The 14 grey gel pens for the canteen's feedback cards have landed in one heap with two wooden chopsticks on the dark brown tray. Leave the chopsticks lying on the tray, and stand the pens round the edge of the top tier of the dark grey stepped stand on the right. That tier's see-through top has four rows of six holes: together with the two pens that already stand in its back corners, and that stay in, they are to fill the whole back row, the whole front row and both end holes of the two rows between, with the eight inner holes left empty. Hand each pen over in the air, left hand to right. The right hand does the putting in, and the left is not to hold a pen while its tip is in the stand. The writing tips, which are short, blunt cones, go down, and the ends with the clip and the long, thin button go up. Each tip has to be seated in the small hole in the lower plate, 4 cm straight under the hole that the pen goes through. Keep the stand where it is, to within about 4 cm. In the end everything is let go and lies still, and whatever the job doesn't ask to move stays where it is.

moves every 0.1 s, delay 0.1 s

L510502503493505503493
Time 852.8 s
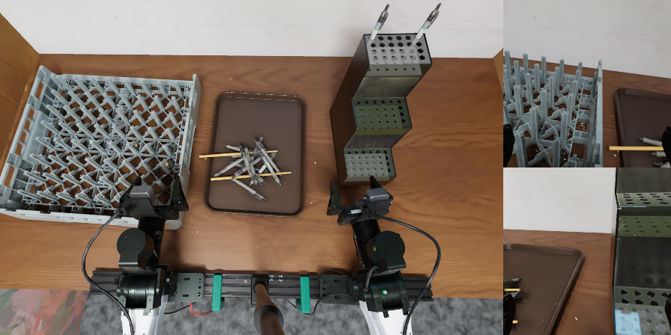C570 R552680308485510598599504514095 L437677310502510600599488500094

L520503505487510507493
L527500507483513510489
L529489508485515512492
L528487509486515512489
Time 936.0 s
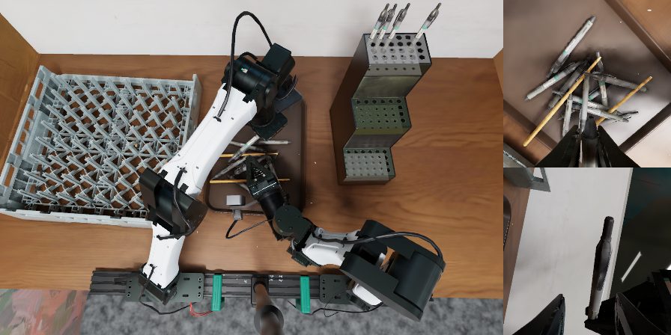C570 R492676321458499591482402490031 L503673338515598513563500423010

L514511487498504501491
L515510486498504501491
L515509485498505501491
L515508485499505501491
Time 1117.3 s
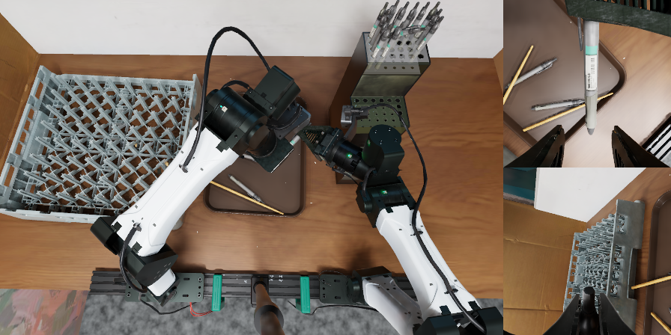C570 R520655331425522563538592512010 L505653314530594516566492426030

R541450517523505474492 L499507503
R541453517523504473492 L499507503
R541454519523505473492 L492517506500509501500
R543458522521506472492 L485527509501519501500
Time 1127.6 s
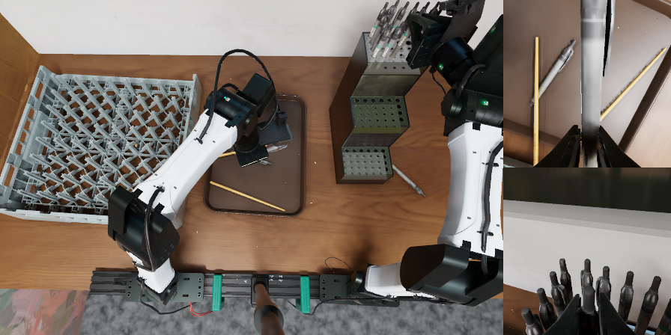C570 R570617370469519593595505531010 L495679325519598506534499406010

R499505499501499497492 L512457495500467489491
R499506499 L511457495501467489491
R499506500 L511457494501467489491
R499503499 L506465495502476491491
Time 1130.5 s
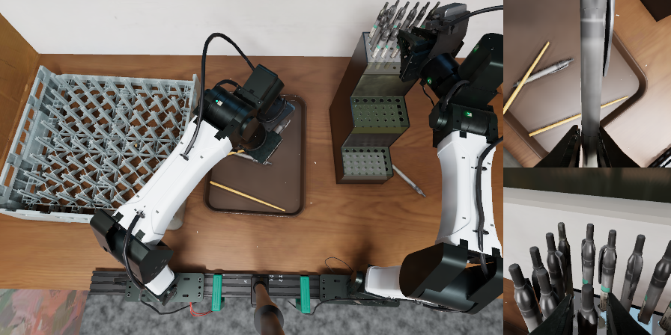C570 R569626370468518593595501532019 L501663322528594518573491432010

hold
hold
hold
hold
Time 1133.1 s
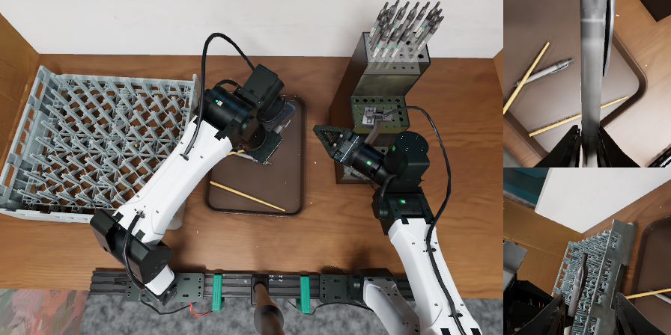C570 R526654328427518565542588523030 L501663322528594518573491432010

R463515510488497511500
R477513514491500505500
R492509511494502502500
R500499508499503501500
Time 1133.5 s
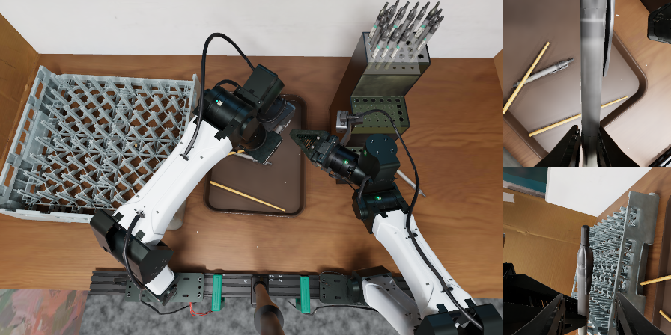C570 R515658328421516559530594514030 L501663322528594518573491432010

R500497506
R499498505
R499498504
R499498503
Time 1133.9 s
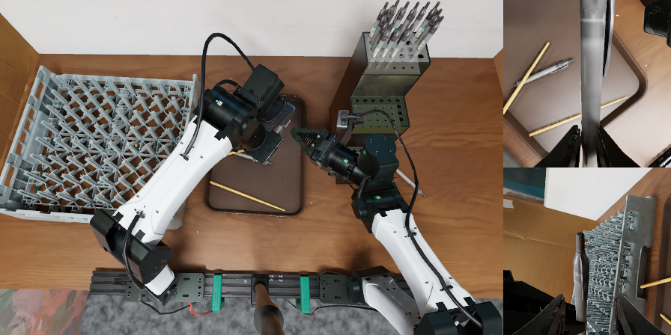C570 R515659329422516561530595513030 L501663322528594518573491432010

R499497502
R499496502
R499496501
R500496501
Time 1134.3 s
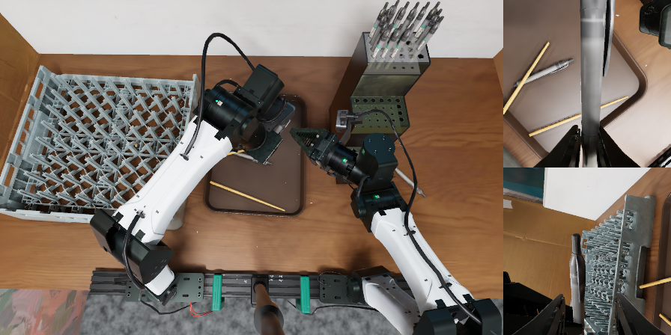C570 R515659329422517560530595513030 L501663322528594518573491432010

R500496501
R500496501
R500498500
hold
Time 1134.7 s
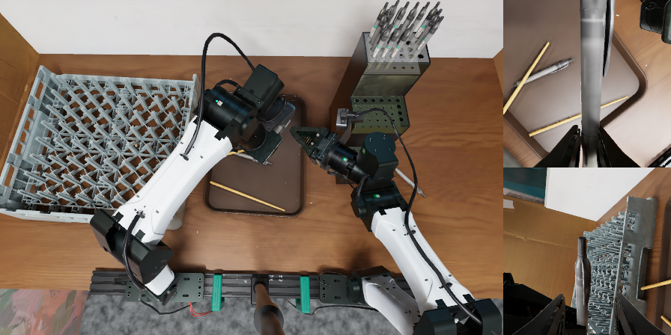C570 R515658330422516561530595514030 L501663322528594518573491432010

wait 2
L506500494499503501491
L513500488499505501491
L518500484500507500491
L519500483500508500491
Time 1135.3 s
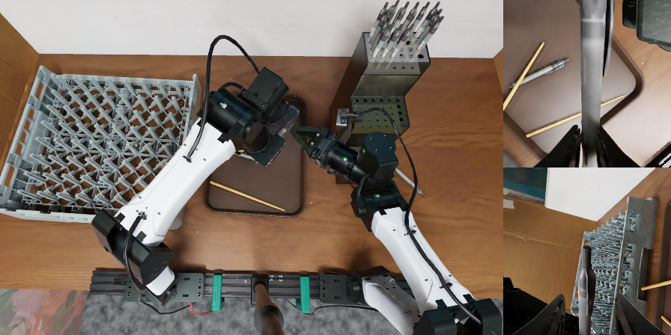C570 R515658330422516561530595514030 L503663320528595517571491430010

L512500489500505500491
L505500495
hold
hold
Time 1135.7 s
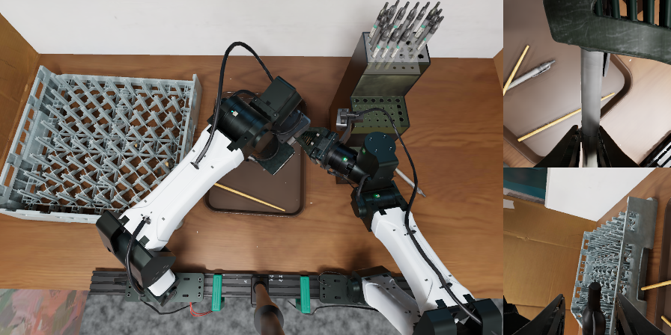C570 R515658330422516561530595514030 L507663316529595515567491426010

hold
R500500500500500500470
R500500500500500500470
R500500500500500500491
R500500500500500500491
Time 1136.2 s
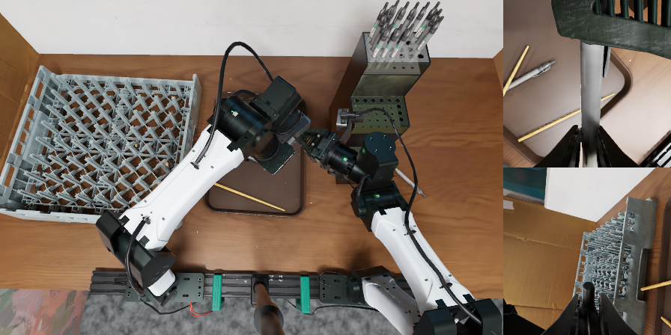C570 R515658330422516561530595513011 L507663317529594515567491426010

R500500500500500500491
L500500500500500501515
L500500500500500501515
L500500500500500500512
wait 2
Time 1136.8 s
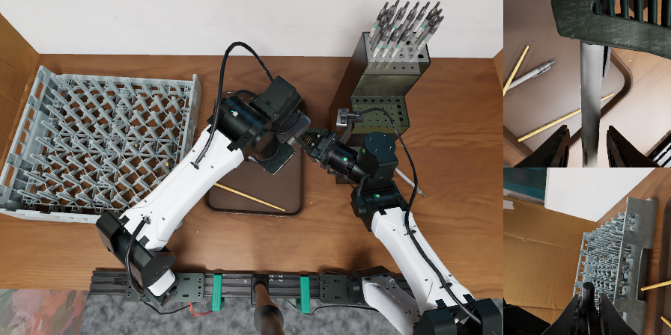C570 R515658330422516561530595513011 L507663317529594515567491426024

hold
L495483497500500500506
L489466494500500500506
R515485505505502492490 L494466499
R529471511510505485490 L500476505504500496500
R540453515518506479490 L500491504
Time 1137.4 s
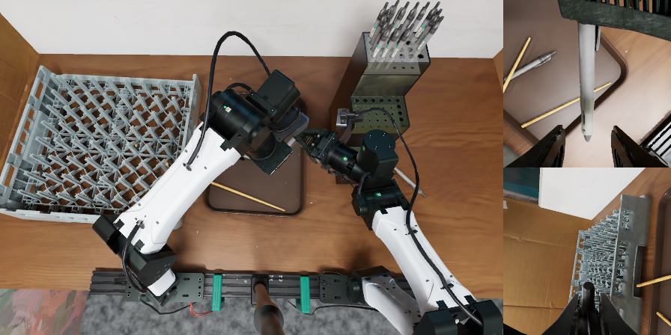C570 R517659330424521561534594510011 L505656314528595514567491426029

R543443516524506476490 L500494504
R544445515524505474490 L500494504
R545450516523505473490 L500494504
R545452517522506473490 L493508512502508499500
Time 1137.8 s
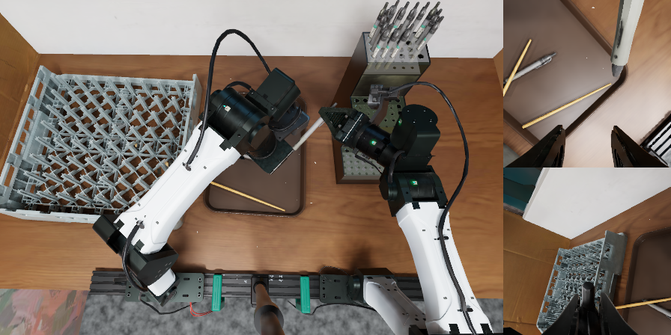C570 R531642335434527570555581521011 L505655314528595514566492426029

R545457519520506472490 L485522519502517499500
R546460520518507472490 L480535522502524500500
R548460520518508472490 L479540517501529501500
R548459519518508472490 L482538515501532500500
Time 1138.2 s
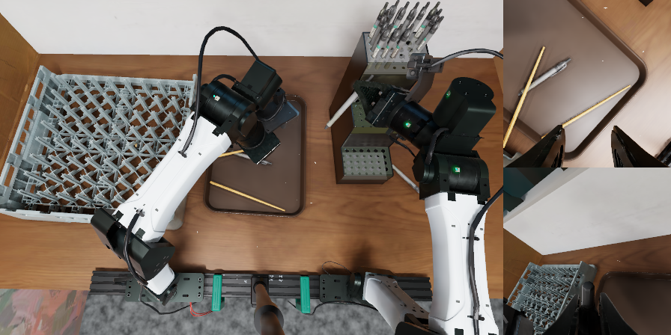C570 R545626341446527580575559530011 L499662322529595513557494418029

R548460518517508472490 L483539516501534499500
R548461518516508473490 L484543517501534499500
R549462518515509473490 L484545517500534499500
R547466521514509474490 L484544516500534499500
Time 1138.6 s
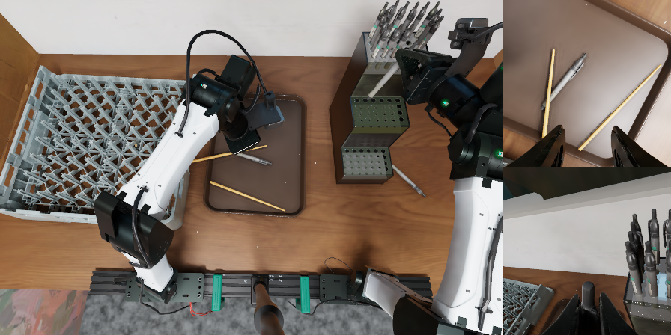C570 R560611346460524589590530532011 L492674330531595507532496405029

R545470523513508475490 L484544517501534498500
R532494534508506482490 L484543517501534497500
R521516544503504489490 L484542517501533497500
R513528544499503495490 L484541519502533497500
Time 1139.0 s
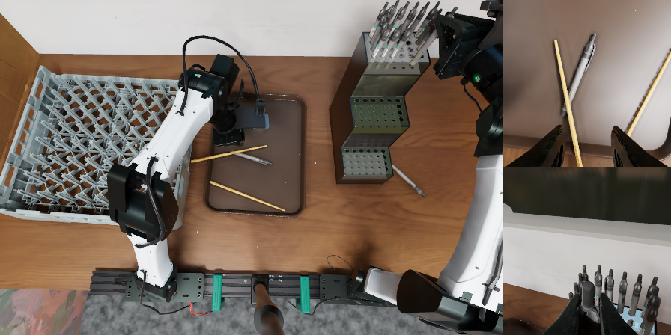C570 R571601355471517594596504528011 L484688338530595496502495400029

R508529539498503498490 L485536522504533496500
R503518522 L493520516504524495500
R502512510 L500507508504515495500
R503511505497501501490 L505498502503508495500
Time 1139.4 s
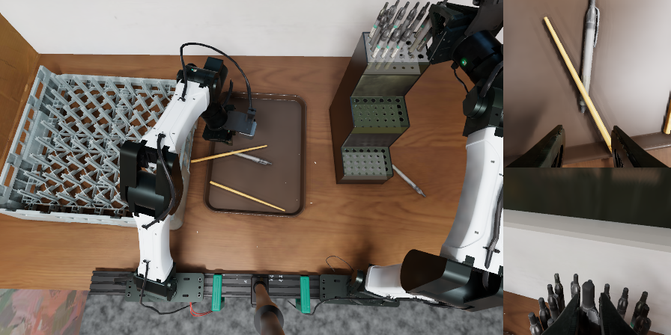C570 R574606365474517595596500526011 L478700344529595489475496403029

R502512504497501501490 L507496501502504496500
R502511504 L506496500501502496500
R502511504 L506496500500501496500
R501510504 L505496500500501497500
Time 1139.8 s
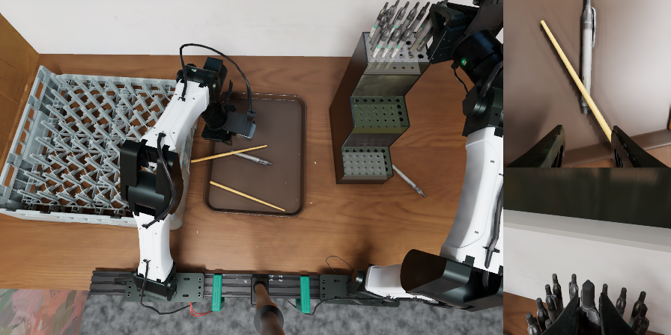C570 R574607365475518595597500526011 L478700344530595488470498405029

R500509503 L504497501
R500505501 L502499500
hold
hold
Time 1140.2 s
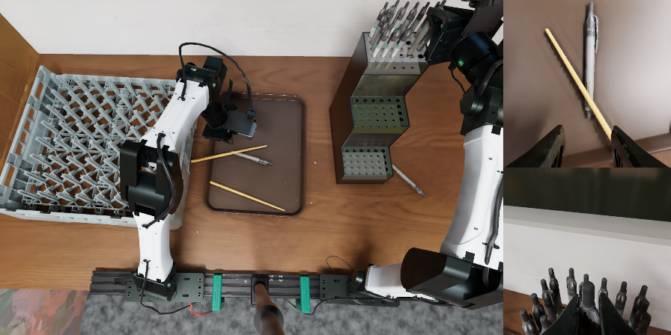C570 R575609366475520595597501525011 L480699344532594489470499405029

hold
R500501503 L509509497506499505500
R500503507501500500490 L518519495512499511500
R499505509 L521526485513497517500
R499507509 L521524481514496520500
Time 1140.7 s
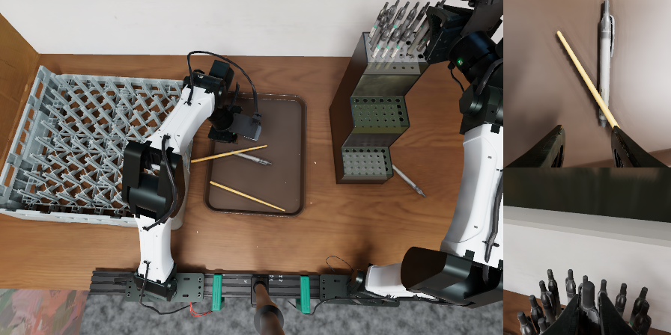C570 R574610367475519595597501526011 L484704345529596497468507406029

R500506506 L514522485515493520495
R501505503 L507522489515491519495
R501504501 L498522494510491515500
R500506501 L492521498506492511500
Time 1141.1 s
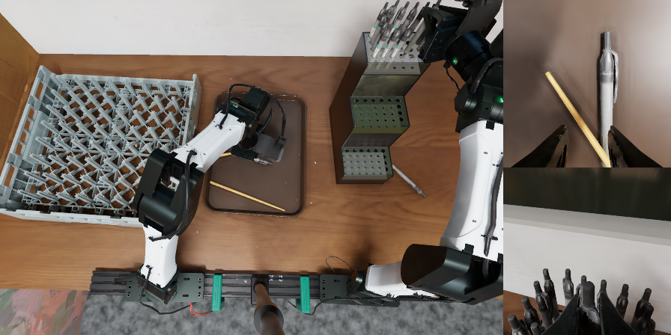C570 R574612369475519595597501526011 L494713341515598512465517408025

R500505500 L489514501504494508500
R500505499 L488512498501495507500
R499500498 L488511496500496506500
R499497497 L490511495499496505500
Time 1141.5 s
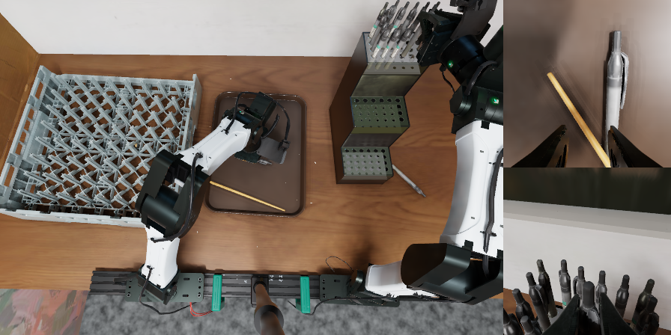C570 R575616370475520595597502526011 L494715342511598518468520408025

R499493496 L490511494499497505500
R499492496 L491511494499497504500
R498492496 L493508496499498504500
R498492496 L496504498
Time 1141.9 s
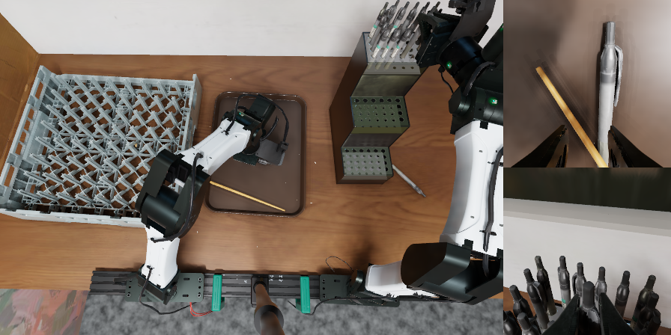C570 R575617370475521594597502525011 L493716341508598518469519407025

R499492496 L498503499
R499493496 L499503498
R499493496 L500502498
R499494497 L500502498
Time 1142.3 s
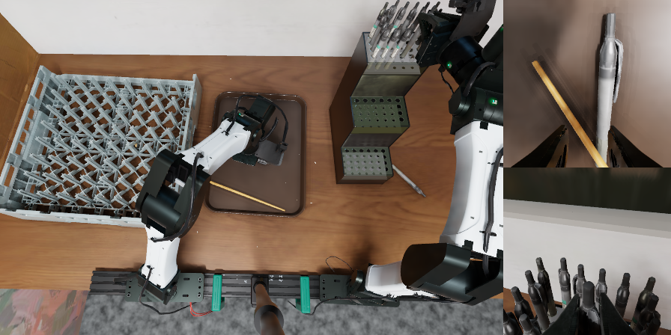C570 R575616370475520595597501526011 L492717342506598518470519407025

R499497498 L501501498
hold
hold
hold
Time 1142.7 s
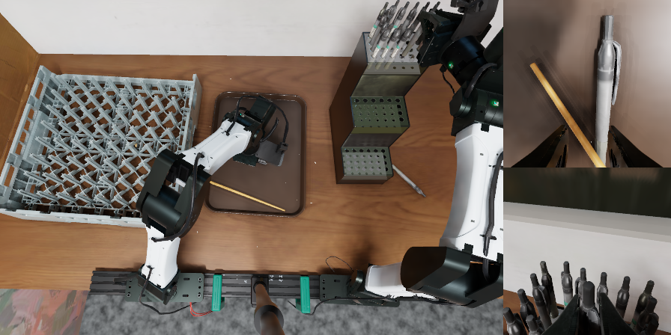C570 R574614369475519595597501525011 L492717341506598518469519407025

hold
L498505498498500500500
R500502500 L497509496497499501500
R500504500 L497513496496499502500
R500505501 L497513496496499502500
R500505501 L497511497497500501500
R500505502 L498508499
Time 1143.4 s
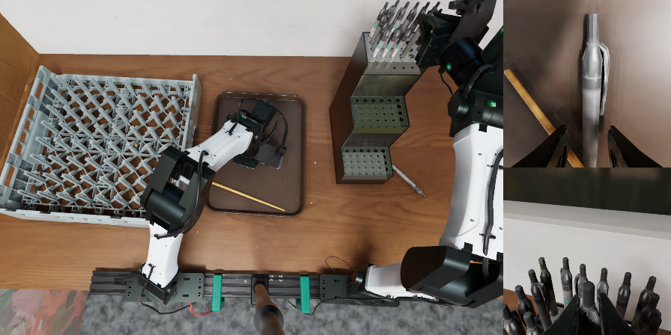C570 R574616370475519595597501525011 L491722340503599514469514406025

R500504501501499497491 L499506499499500500500
R500503501502499495491 L499507499498500501500
R500502500501499495491 L499505500
R500502500501499496491 L500502501
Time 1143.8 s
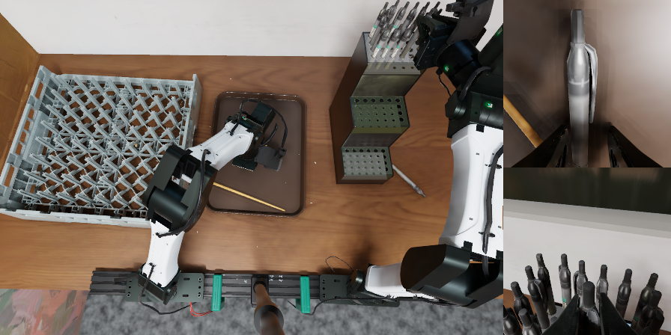C570 R574617370475519595597500526011 L490724339502599512469512406025

R500501500500500501491 L500502502
R500502500498501506491 L500502502
R500502499498501506491 L500502502
R500502499499501504491 L500502502
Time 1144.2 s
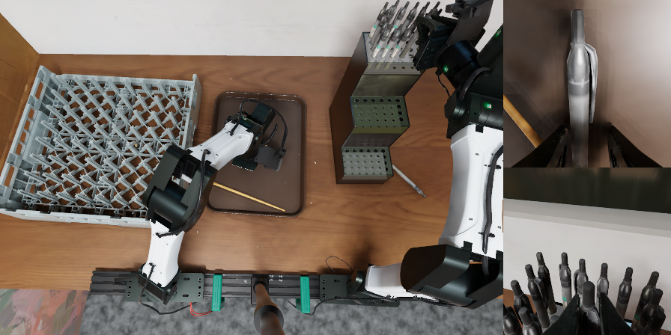C570 R574618370475519595597502525011 L490724339502599512469512406025

R500503499500500500491 L500502502
R500504499501499497491 L500502502
R499504499501498497491 L500502501
R499505499501499497491
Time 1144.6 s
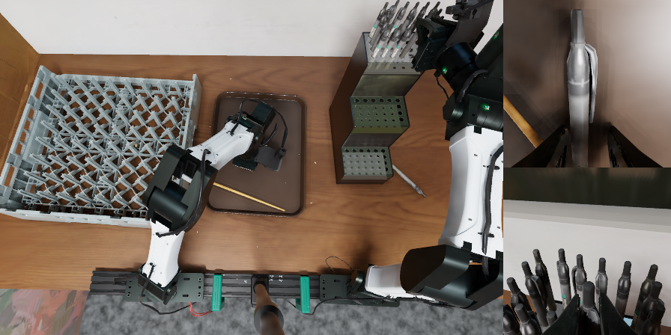C570 R575619370476519595597504524011 L490724339502599512469512406025

R499503499501499497491
hold
hold
R499498499
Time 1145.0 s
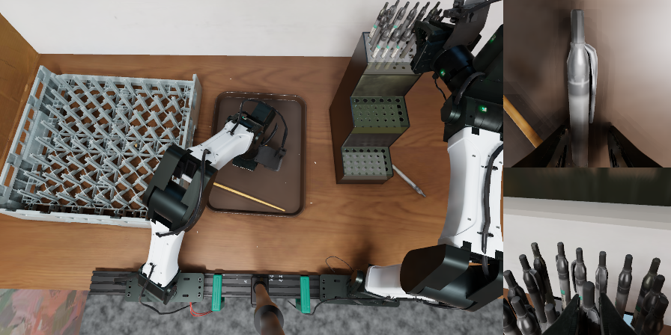C570 R575621370476519595597503524011 L490724339502599512469512406025

R499498499
hold
hold
hold
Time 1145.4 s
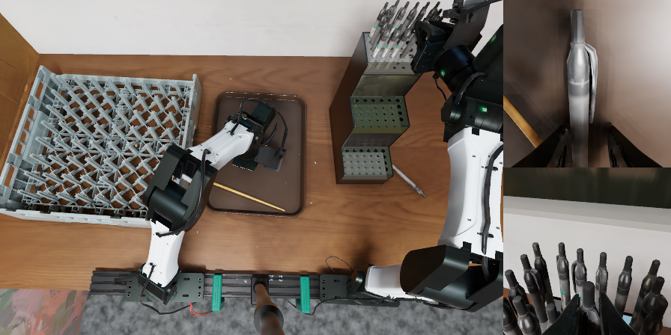C570 R575620370476519595597501525011 L490724339502599512469512406025

hold
R500503500 L500501500500500500475
R500506500 L500501501500500500475
R500510500 L500501502500500499491
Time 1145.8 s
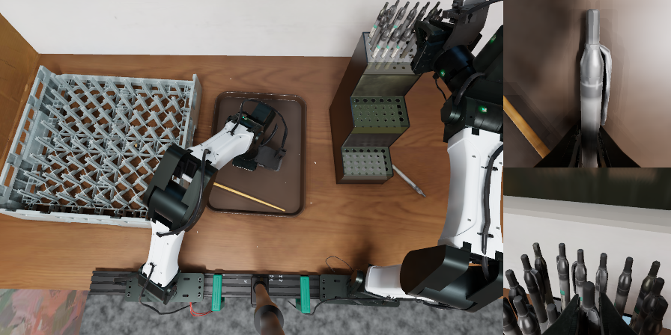C570 R575620370476518595597500525011 L490724338502599511469511406010

R500513500 L501501501500500499491
R500513500 L504493501500500494491
R500511500 L506485501499500488491
R500511500 L512480499498500485491
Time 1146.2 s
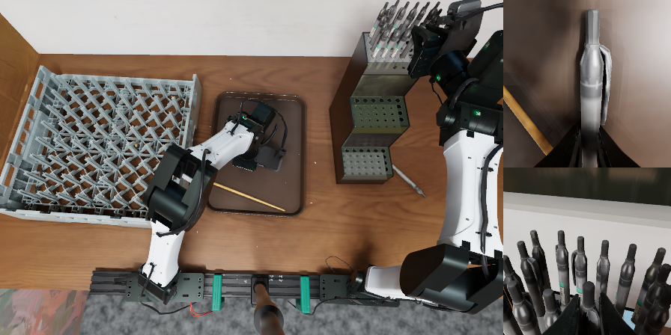C570 R575624370475518595597500525011 L490724338502599511469511405010

R500511499 L518476497498501483491
R500508499 L530475493499502485491
R500505500 L542475489500502487491
R501504500499500501514 L539452490500501489491
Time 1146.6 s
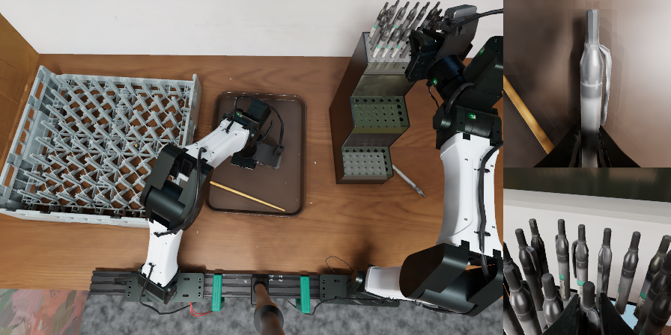C570 R574626370475518595597500525011 L492723338509599508472510405010

R501504500499500501508 L532429492501499490491
R501504500499500501505 L520421501503490489491
R501503500 L515420504506482488491
R503500488 L513424502505475487491
